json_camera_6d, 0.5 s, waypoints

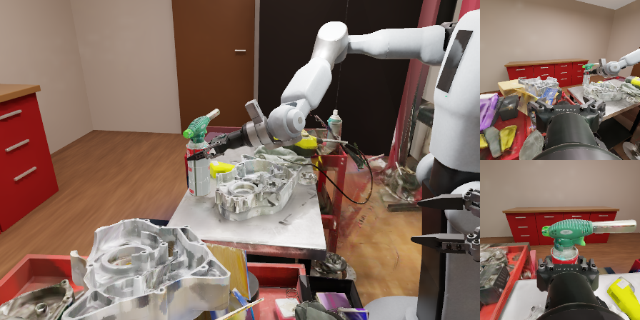R -140 -18 1003, -91 28 32, 20 -38 90, 66. L 252 85 485, -83 6 55, 50 -36 79, 102. Camera 531, 0 -92 -39
{"right": {"position": [-0.140, -0.018, 1.003], "rotation": [-0.372, -0.883, -0.287, 0.199, -0.377, 0.904], "gripper": 0.066}, "left": {"position": [0.252, 0.085, 0.485], "rotation": [-0.244, -0.933, -0.265, 0.499, -0.355, 0.791], "gripper": 0.102}}

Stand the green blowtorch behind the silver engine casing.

{"right": {"position": [-0.141, 0.010, 1.017], "rotation": [-0.369, -0.882, -0.294, 0.198, -0.383, 0.902], "gripper": 0.026}, "left": {"position": [0.252, 0.085, 0.485], "rotation": [-0.244, -0.933, -0.265, 0.499, -0.355, 0.791], "gripper": 0.102}}
